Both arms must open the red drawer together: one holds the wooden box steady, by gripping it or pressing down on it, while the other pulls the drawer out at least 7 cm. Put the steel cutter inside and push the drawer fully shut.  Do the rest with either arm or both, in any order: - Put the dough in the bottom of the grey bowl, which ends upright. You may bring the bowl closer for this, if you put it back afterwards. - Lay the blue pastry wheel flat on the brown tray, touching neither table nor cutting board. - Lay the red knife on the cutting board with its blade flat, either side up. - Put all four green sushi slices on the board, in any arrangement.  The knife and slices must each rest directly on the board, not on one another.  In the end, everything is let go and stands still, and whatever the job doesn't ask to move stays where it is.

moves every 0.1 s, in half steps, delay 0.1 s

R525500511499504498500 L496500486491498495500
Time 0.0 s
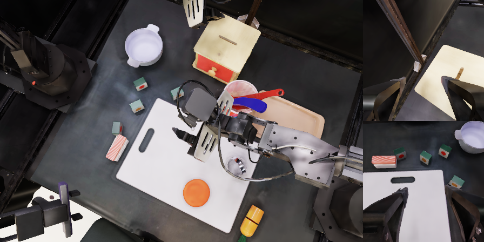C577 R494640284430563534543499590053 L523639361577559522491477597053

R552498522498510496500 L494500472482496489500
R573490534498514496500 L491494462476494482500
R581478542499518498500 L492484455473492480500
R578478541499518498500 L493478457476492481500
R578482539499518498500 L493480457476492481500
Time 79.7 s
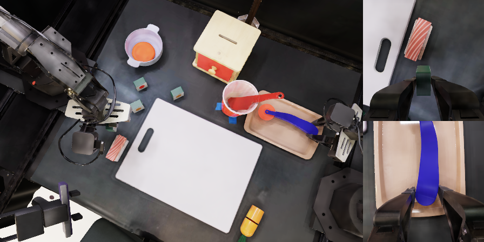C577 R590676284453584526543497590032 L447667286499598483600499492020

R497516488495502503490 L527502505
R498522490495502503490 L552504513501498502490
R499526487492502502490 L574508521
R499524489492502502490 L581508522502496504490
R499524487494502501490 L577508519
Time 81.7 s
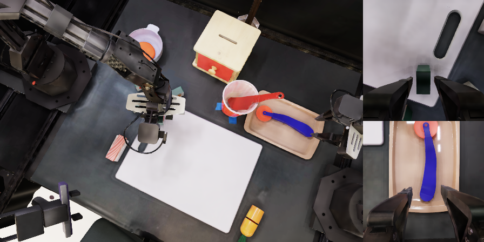C577 R585660284453587516533500594041 L480677293500599483600498492033

R462436513491472485500 L488508503
R463442511491474485500 L490508502
R458436513492474477500 L490478502
R453426517491476471500 L490448502
R443420520492476464500 L491428519501494502519
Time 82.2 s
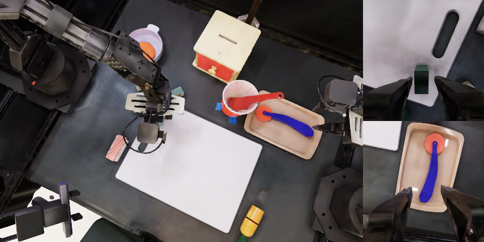C577 R577647287464593505518502598041 L479675294498599483600500492033

R442420522496480458500 L495422537499484498519
R441438525498486457500 L492450563499472498512
R441454525499490459500 L488476578501466497500
R457474518499494470500 L486494564502474499500
R455486521501498469500 L482502561500472500500
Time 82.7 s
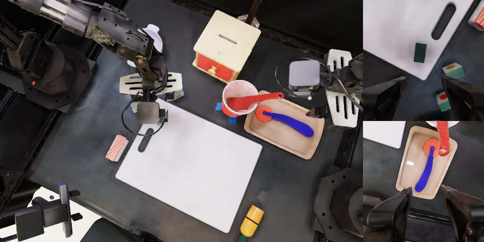C577 R566633290492600500509501600041 L478665305502599483599500511051

R446490525503500463500 L481504568500468500500
R453496517503498472500 L484504556500474500500
R448500517505500473500 L485504558500472500500
R449504524506506471500 L482506557500470500500
R454506519506506475500 L484504551500474500500
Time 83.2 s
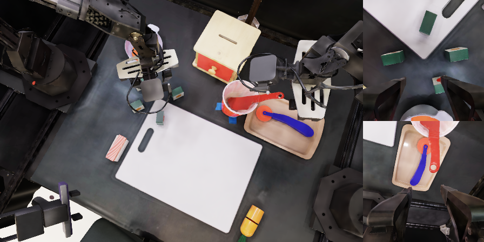C577 R557632295515599503512495599041 L475666318506599484595500532051

R456506514509504476500 L486504546500478500500
R461506516510506480500 L486504537500482500500
R460504514511506482500 L487504533500484500500
R468504513508506485500 L488504526501486502500
R482508508505502491500 L491504513501492502500
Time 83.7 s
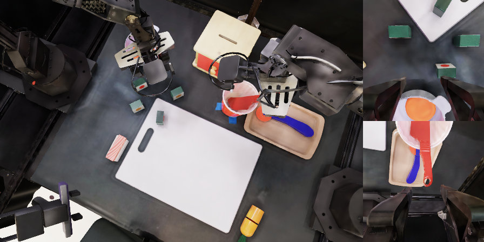C577 R549633298530595508515487598041 L474666326509598485589499546051

R492514506505502496500 L491502504
R496516506 L494502501
R497520503 L494502501
R498524501500500496500 L492502502
R500524500 L492502502
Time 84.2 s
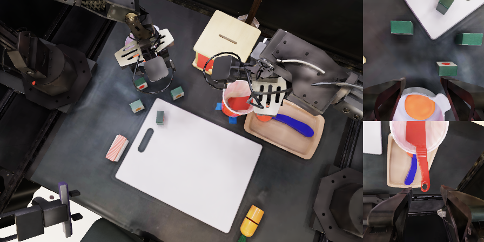C577 R548635299531595509516485597041 L474666327509599485588499548051

R500518500 L492502502
R499512498 L492502502
R499508498 L492502502
R499508498 L494502501
R499508498 L494502501
R499508498 L496502500
R499508498 L496502500
R499508498 L496502500
R499506498 L496502500
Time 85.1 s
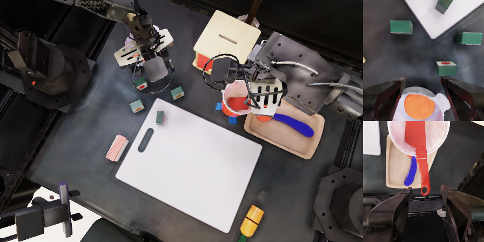C577 R548637299532594509516485597041 L474666327509599485588499547051

R499504498 L496502500
R499504498 L496502500
R499504498 L496502500
R499504498
R499504498
R498506496
R499504498
hold
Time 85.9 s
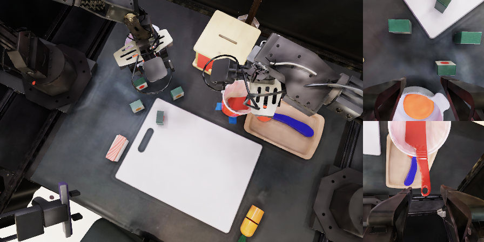C577 R548637299533594509516485598041 L473666327508599485588500547051

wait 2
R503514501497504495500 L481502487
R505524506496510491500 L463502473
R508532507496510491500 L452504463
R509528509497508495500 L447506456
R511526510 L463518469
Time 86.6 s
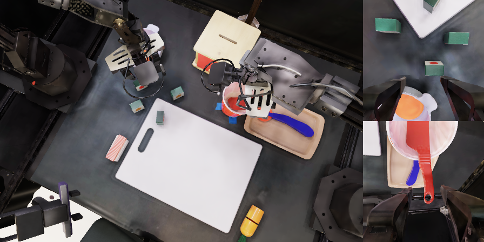C577 R549643299538592505519487597041 L466667322508599485587500549051

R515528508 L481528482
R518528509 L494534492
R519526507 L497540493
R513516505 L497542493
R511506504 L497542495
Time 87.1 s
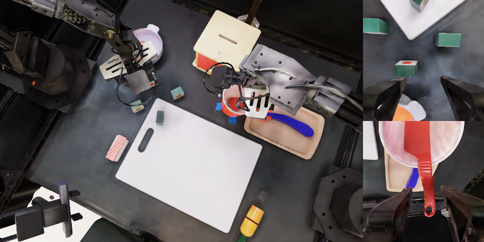C577 R551649299538592505520487597041 L464673321510598486587498549051

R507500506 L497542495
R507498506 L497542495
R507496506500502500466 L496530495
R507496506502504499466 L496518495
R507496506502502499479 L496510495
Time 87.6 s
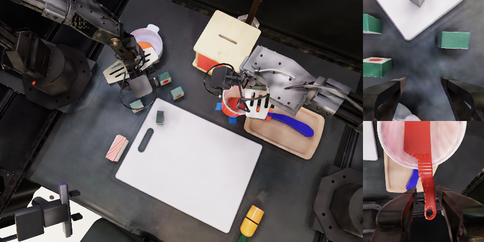C577 R551649299539592505520487597019 L464678321510598485587498549052

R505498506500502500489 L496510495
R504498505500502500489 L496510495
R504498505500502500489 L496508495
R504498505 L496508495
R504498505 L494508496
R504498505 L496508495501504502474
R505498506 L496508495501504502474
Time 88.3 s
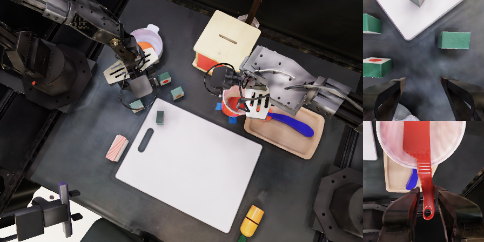C577 R551649299539592505520486597019 L464678321510598485587499549042

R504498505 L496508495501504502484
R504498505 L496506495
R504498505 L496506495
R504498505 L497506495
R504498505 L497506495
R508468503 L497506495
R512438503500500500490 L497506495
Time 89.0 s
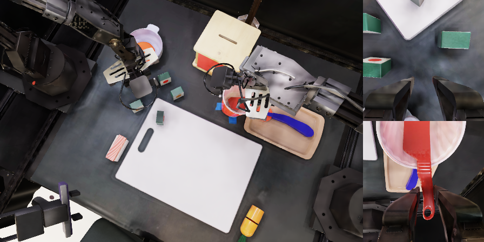C577 R552649299539592504520487597019 L464678321510598486587498549026

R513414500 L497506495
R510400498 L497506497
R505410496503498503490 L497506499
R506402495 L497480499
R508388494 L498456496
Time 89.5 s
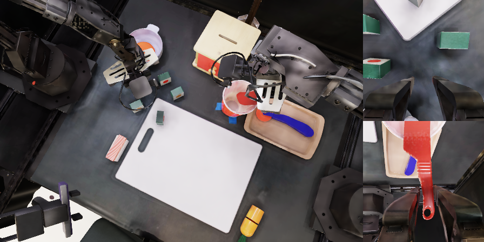C577 R555633299542591503520488597019 L463678321509599486588499547026

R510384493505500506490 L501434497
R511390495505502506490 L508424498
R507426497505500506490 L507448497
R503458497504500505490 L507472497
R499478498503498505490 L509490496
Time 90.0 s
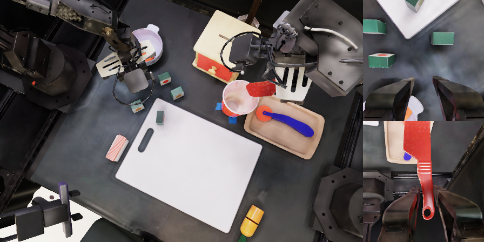C577 R557618298541591503521487597019 L462668321508599486588500547026

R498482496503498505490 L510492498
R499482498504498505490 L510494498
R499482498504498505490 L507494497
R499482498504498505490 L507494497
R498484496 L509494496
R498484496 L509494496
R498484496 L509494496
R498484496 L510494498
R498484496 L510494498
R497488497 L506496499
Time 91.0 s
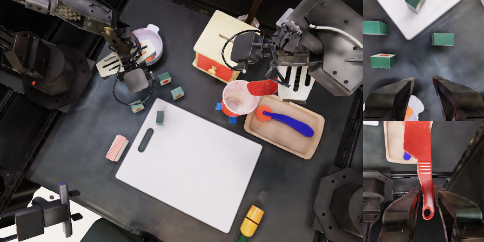C577 R557616298540592504522487597019 L463667320508599486588499547026

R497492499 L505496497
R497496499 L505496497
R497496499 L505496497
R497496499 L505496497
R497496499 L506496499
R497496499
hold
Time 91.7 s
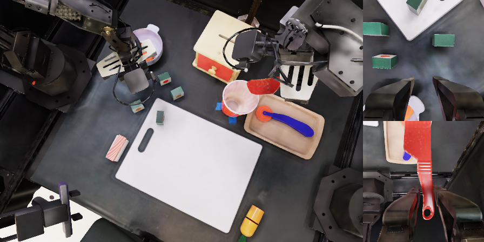C577 R557615298539592504522486597019 L463667320509599486588499547026

hold
hold
R489510485505494506490 L530500508500500500526
R478520473511490515490 L556502516499502503526
R471532461514486520490 L572506522499502503516
R468538455513486523490 L579506527498502501500
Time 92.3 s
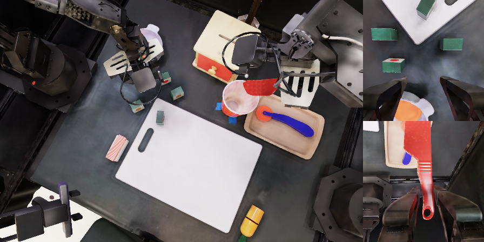C577 R554617295532594512518482597019 L471666321508599486589499545051

R472540458512488521490 L573506524
R470548454512488525490 L554514521500502500500
R465554448513488532490 L539524517
R463562444511490537490 L521532512
R462568443509492538490 L510536508
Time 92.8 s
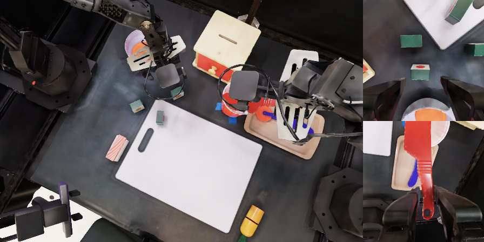C577 R547625286508597525514474596019 L482669325508599485590499544051

R475554461505496524490 L503526507
R476558463502498523490 L498528505
R474568463501500526490 L494536505
R480558467499500521490 L492532506
R480562467497502521490 L491532504
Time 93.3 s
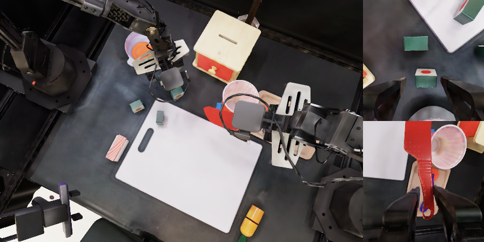C577 R542635278486595529518474595019 L484674325509598485590498543051

R480574465496506524490 L489536505
R483564473496504520490 L489532505
R483566468496504520490 L489520505
R482576466493506523490 L487512506
R485564472492506517490 L489510505
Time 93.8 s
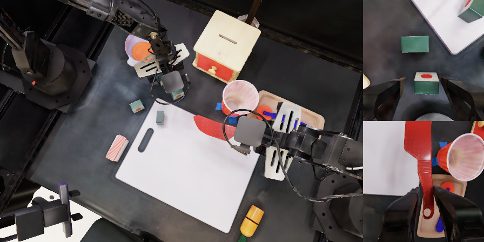C577 R538647273470591529526479594019 L484678324509598485590498543051

R486568469491506518490 L487510506
R484578466490508520490 L487510506
R488568470492506515490 L490510507
R487572468489508514490 L490508507499500503474
R486584465484510514490 L490508507499500503474
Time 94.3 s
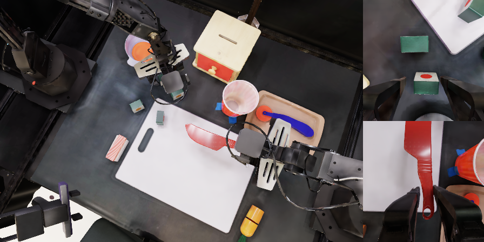C577 R534656268457586527533488594019 L484678325509598485590498543042

R490574469487508510490 L489508505499498503484
R496578473490506507490 L490508507499498503491
R497588475489506505490 L490508507499498503491
R501594479490504502490 L489508505499498503491
R506592484492502497490 L489508505
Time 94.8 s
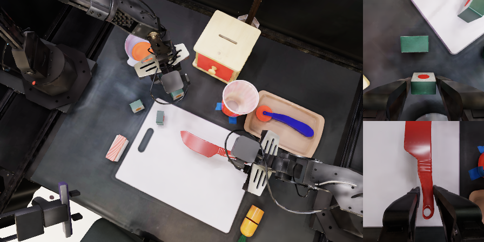C577 R530670264449583524538497592019 L484678325509598485590498543035

R511566490496500495490 L489488505
R512542492496500495490 L489472505
R514530491496500495490 L492462506
R514526491495502494490 L499468507
R515526493495502494490 L501470506
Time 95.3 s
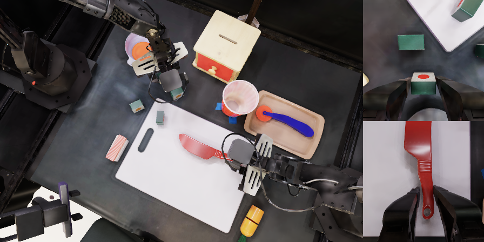C577 R529675263448582523538498592019 L483675324507599485590500543035

R515524493497502493490 L501472506
R515524493497500493490 L503470505
R515524493497500493490 L501472506
R515524493497502493490 L501472506
R515524493497502493490 L503474505
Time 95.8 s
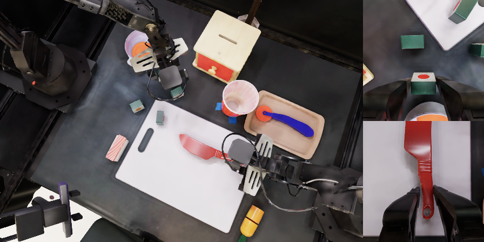C577 R530675263449583523538498592019 L482670325507599485590500543035

R512524492497500495490 L503474505
R512524492497500495490 L503480505
R512524492496500495490 L501486506
R514524491497500493490 L503488505
R514524491497500493490 L501490506
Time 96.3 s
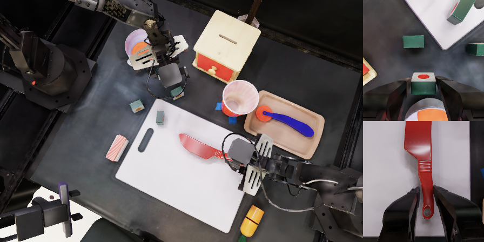C577 R530675263449583523538498592019 L483668325507599485590500543035

R514524491497500493490 L503492505
R514524491495502494490 L503492505
R514524491495502494490 L503492505
R512524492496500495490 L503492505
R512524492497500495490 L503492505
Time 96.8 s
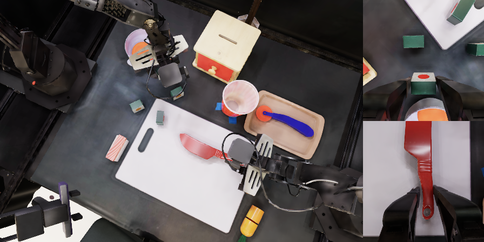C577 R530675263449583523538498592019 L483668325507599485590500543035

R514524491497500493490 L503492505
R515524493497502493490 L503494505
R514524491495502494490 L500496504
R512524492497500495490
R512524492497500495490
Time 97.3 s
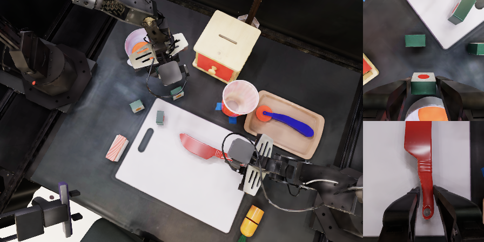C577 R530675263449583523538498592019 L483667325508599485590499543035

R514524491497500493490
R514524491497500493490
R514524491495500494490
R512524492496500495490
R512524492496502495490
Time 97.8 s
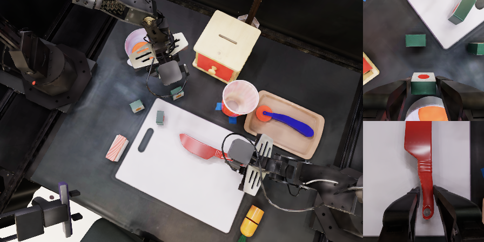C577 R530675263449583523538498593019 L483667325509599485590499544035

R515524493495502494490
R515526493497502493490
R515524493497502493490
R515524493497500493490
R514524491497500493490
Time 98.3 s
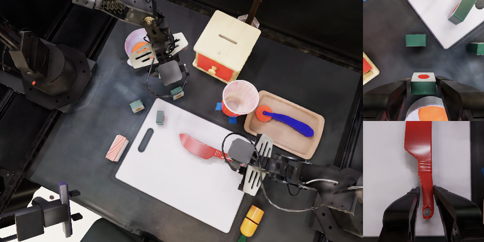C577 R530675263449583523538498592019 L483667325509599485590499544035

R512524492497500495490
R512524492497500495490
R512532492496500495490 L497496470500510500490
R514544491495502494490 L495490441502518499490
R514546491495502494490 L493486417501526497490
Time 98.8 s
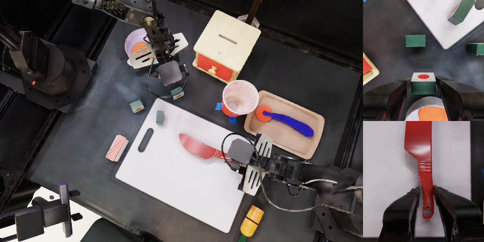C577 R529676263448583523538498592019 L483666323508598485591499541035

R516546492495500494490 L492484407500530496490
R516544492497500493490 L491484409500530496490
R516536492497500493490 L492488411498528496490
R516530492497502493490 L494492410499528498490
R516526492497502495490 L495492409499528498490
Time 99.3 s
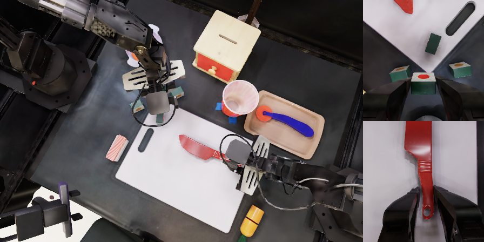C577 R529679263449583522538499592019 L481664304507598483598497522035

R516526492497502495515 L495500408500528500490
R516524492497502493515 L493510409501528502490
R519526493497502493512 L492516407502526504490
R516524492497500493500 L493520409502526504490
R516524492497500493500 L491524409502524504490
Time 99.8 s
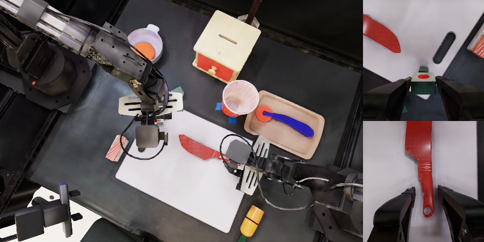C577 R529680263448583522538499592032 L479664285504598482600497503035

R516524492497500493500 L492526411503524505490
R516496492497502493500 L494534415502522504490
R516466492497502493500 L493542419502520504490
R520440491498500496520 L495542447501514502490
R524430489499500498520 L497540470500508500490
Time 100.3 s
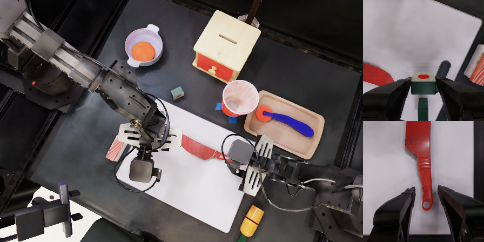C577 R531674262450584522538498592040 L477671269498599483599500489035

R527432487499500498512 L500536487
R533436485 L497536493
R538440482 L494536496
R525464488 L492528497
R513492494 L493518499
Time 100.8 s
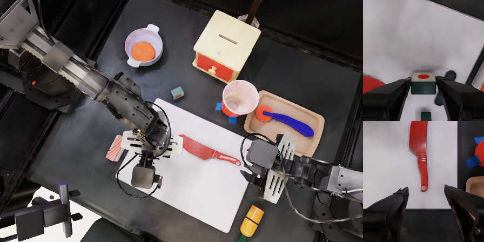C577 R538658260450583523538498592052 L479676268500598482599498489035

R503508497 L491514500503504503514
R501510497 L491512500503504503514
R499510498 L491512500503504503511
R499512498 L492510497
R499512498 L492510497
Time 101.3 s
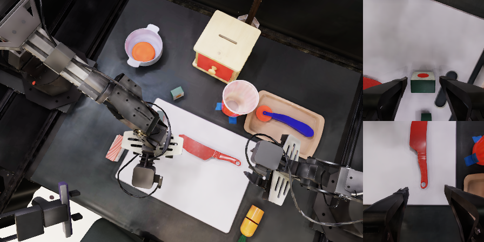C577 R538658259450584522538498593052 L479676268500598482599498489048

R499512498 L493510499
R499512498 L492510497
R499512498 L492510497
R499512498 L492508497
R499510498 L493478499
R499508498 L493448499
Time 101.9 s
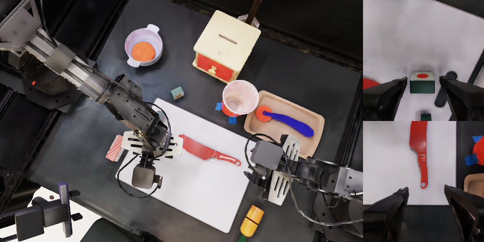C577 R538658260451584522538498593052 L478677268498599484599500488048

R499506498 L484428512500494500500
R500504500 L475422527499486498500
R500504500 L477444526499488498500
L466474540500484500500
L458492557503476501500
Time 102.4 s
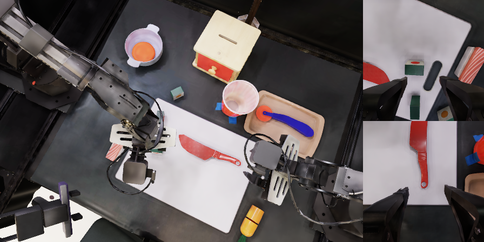C577 R538658259451584522538498592052 L472666273498599484600501496048

L453498566503472501500
L452500568503470501500
L451502569502468499500
L454504563502470499500
L457504560499472498500
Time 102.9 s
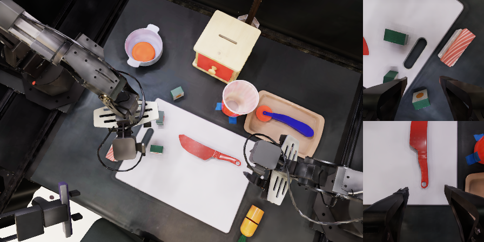C577 R538659259451584522538498592052 L462665286501599485598502519048

L461504553499474498500
L467506548499476498500
L472506539499482498500
L481506526502488499500
L486504522502490499500
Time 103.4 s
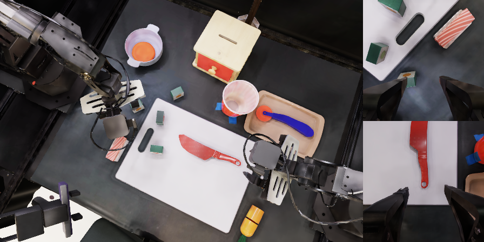C577 R538659259451584522538498592052 L455665295505599485594500534048

L485506520500490500500
L485506520500490500500
L487506519500490500500
L488506517500490500500
L489508518500492500500
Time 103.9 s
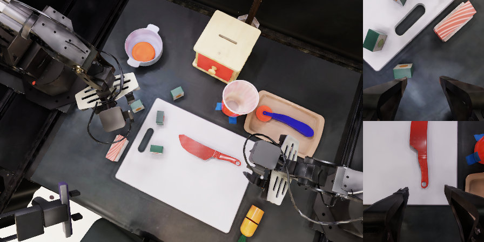C577 R538659259451584522538498592052 L452665298507599484592500540048

L489506518502492499500
L492506512502494499500
L497506508
L498506505
L498506505
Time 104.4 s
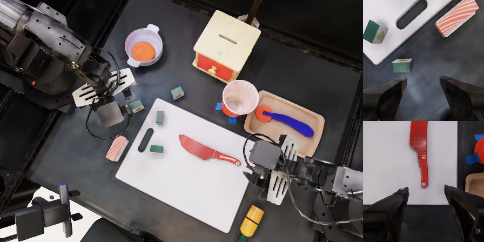C577 R538659259451584522538498592052 L451666300509598485590499543048

L498506505
L500506504
L500506504
L500506504
L500506504
L500506504
L497506503
L499506503
L498504501
L498504501
L498504501
L498504501
L498504501
L498504501
L498504501
L498504501
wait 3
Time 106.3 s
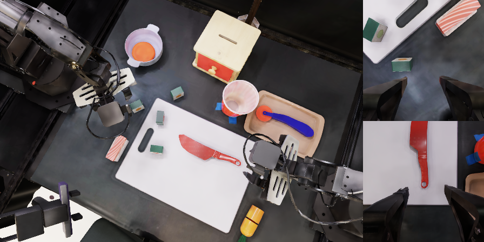C577 R538659259451584522538498592052 L451666301508599485590499544048

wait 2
L527502505
L554504508
L569506506
L568510504
L546520499
L527526496
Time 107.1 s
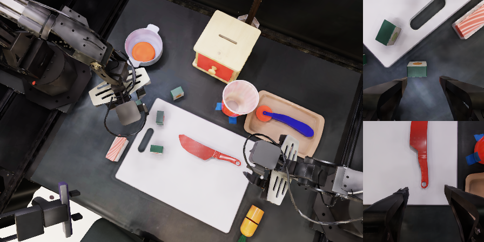C577 R538659259451584522538498592052 L460670303507599486590500544048

L515528493
L506532495
L501536497
L501538497
L499524498
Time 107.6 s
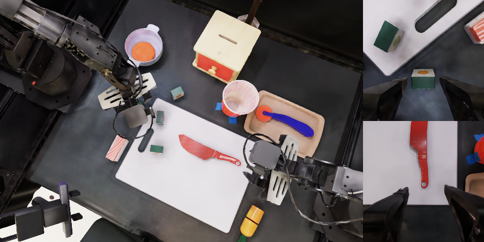C577 R538659259451584522538498592052 L462678302508599485590499544048

L499510498
hold
hold
L502498499499502498477
L502498499499502498477
